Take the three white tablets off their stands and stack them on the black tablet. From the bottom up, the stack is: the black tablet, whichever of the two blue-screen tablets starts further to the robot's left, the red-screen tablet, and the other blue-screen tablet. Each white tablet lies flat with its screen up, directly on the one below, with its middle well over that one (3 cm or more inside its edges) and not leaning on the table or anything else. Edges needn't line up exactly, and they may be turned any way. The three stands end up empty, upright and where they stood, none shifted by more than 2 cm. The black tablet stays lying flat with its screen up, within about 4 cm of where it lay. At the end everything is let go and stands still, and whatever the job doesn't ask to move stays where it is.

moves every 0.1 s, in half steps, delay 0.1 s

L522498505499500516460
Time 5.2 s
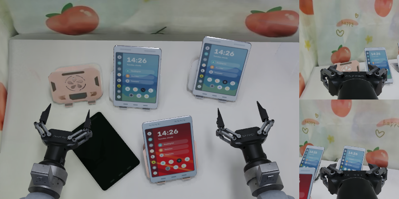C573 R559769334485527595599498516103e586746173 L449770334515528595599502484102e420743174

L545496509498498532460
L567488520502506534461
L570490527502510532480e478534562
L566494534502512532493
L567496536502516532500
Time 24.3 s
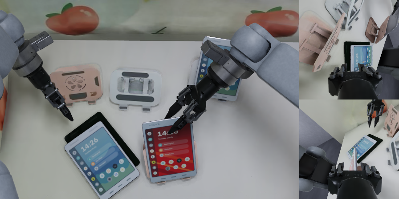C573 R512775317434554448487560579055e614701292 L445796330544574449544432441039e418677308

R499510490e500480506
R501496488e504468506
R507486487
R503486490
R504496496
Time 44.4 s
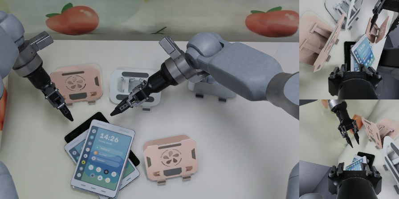C573 R476783331419542459516583553054e585699308 L445796330544574449544432441039e418677308

done
